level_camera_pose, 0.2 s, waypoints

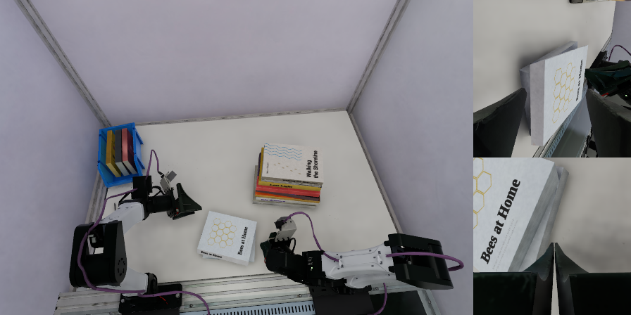R 71 935 243, -44 53 72, 88 42 23, 0. L -170 889 358, 83 45 32, 50 -86 -8, 61. Camera 976, -2 84 54, 100 2 0
R518734311456553572588542523000 L458722339583545532550414492061

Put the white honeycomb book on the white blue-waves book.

R517732311456551574587543522000 L453728332587539530543410490061
